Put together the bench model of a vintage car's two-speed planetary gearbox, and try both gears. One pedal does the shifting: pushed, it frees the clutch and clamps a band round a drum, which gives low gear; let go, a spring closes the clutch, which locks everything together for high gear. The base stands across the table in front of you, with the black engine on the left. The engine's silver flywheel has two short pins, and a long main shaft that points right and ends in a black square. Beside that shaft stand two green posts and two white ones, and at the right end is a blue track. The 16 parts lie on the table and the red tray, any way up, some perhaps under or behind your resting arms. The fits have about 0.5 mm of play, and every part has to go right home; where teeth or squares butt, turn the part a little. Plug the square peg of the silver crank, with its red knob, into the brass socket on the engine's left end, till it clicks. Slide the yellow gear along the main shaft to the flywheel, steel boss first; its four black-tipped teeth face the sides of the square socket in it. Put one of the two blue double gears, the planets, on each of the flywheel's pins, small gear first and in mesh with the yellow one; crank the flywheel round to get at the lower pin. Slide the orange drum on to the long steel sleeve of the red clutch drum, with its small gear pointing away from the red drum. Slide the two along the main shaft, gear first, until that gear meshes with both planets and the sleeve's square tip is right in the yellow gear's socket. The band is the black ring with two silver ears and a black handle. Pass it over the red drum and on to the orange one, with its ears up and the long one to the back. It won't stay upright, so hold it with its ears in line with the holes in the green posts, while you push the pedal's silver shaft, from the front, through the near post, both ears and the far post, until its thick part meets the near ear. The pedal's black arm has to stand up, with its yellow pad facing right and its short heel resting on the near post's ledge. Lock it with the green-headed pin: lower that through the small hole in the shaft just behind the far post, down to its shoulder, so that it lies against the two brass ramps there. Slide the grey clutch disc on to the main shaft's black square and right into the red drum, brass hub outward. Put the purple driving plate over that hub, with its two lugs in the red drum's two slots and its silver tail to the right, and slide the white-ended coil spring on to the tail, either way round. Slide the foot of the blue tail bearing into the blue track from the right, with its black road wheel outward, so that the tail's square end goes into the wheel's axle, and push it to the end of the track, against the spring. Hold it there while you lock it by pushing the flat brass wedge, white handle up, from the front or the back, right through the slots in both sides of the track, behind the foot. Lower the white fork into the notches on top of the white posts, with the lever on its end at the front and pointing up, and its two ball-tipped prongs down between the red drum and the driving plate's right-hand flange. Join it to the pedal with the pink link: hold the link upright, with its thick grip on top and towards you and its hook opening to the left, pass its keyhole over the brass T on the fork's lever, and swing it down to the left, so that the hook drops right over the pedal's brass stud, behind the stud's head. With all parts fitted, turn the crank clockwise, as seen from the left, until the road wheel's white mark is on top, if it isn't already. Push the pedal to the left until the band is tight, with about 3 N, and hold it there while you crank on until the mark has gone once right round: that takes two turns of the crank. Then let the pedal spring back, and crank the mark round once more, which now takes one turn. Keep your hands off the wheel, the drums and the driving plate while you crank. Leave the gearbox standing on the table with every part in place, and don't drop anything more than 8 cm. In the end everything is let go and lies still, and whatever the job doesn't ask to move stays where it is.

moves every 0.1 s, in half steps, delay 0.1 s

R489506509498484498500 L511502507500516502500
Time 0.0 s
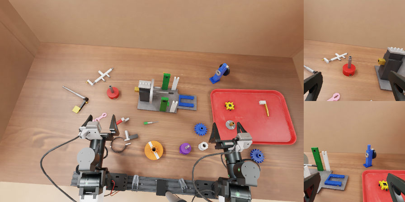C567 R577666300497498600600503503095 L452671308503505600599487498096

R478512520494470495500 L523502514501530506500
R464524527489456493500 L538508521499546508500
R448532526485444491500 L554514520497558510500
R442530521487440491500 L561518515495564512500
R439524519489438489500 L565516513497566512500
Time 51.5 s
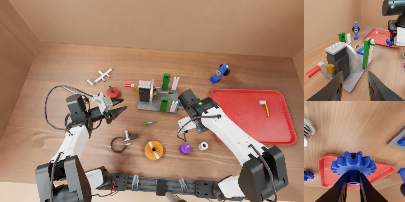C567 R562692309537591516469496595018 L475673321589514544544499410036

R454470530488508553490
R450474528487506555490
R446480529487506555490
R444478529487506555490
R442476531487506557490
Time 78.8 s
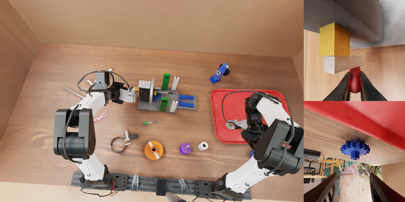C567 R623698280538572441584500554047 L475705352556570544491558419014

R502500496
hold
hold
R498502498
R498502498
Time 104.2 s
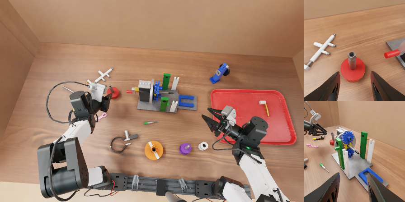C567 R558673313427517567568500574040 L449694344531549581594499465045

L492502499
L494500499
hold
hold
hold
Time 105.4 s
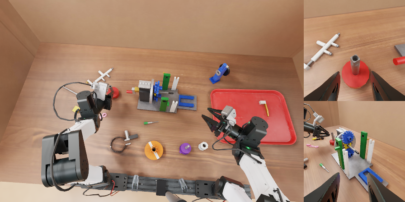C567 R558673313427517567568500574040 L449698349523549584596500474045

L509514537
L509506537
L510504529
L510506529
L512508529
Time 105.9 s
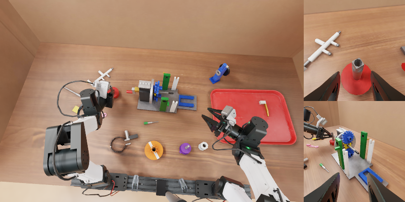C567 R558673313427517567568500574040 L450701352521550584597499476045

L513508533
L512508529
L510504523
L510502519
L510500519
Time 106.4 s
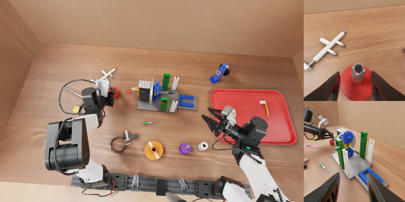C567 R558673313427517567568500574040 L450702354521550584597499476045

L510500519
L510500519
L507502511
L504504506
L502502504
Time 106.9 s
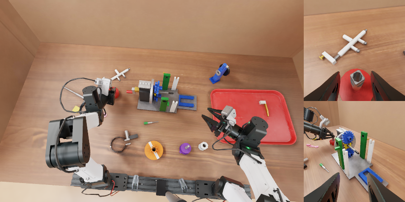C567 R558673313427517567568500574040 L451702356522550584597499476045

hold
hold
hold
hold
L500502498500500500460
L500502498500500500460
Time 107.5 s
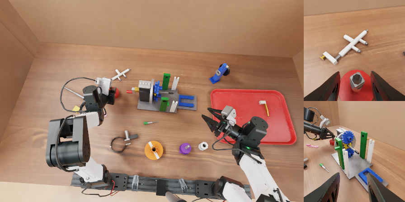C567 R558673313427517567568500574040 L451702357522550584597499476034

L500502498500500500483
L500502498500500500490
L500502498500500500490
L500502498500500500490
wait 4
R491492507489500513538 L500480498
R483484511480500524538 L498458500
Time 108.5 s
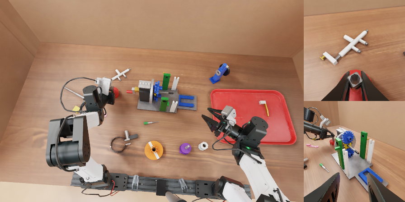C567 R558673314427517567568500574050 L451702357522549584597499475016

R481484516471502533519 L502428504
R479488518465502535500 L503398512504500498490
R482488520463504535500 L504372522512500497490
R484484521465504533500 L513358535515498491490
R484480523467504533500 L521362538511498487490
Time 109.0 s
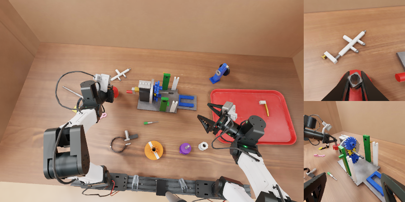C567 R555670315425513565566520572078 L452694356522555580597495476016

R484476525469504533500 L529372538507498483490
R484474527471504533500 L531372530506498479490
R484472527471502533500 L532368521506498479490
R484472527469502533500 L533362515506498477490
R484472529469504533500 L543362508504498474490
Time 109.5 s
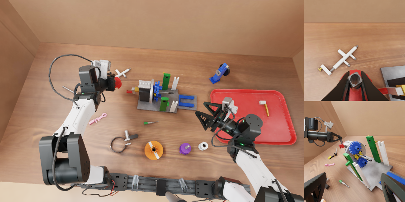C567 R552668317424510564562541567078 L456680361526557578596485478016

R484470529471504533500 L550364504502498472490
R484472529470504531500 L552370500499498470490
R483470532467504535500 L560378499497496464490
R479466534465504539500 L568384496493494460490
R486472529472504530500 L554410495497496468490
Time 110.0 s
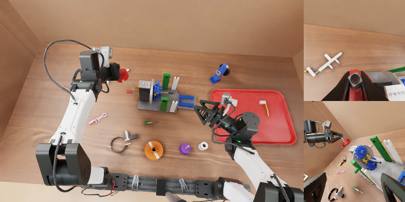C567 R548664319422506563551564557078 L466661362534559574593467484016

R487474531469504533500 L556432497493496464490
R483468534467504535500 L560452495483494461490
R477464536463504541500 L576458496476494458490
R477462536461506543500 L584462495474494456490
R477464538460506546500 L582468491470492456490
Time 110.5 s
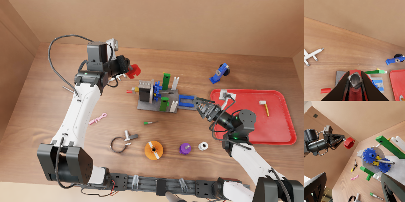C567 R545661322422503562539581545078 L477653362542558570586449491016

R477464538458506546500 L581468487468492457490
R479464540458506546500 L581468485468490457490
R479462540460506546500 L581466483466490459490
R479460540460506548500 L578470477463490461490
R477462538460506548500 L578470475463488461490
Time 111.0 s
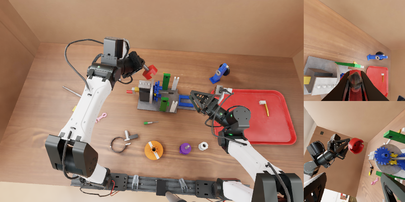C567 R540656327423498564514597520078 L495652359553562558570429512016

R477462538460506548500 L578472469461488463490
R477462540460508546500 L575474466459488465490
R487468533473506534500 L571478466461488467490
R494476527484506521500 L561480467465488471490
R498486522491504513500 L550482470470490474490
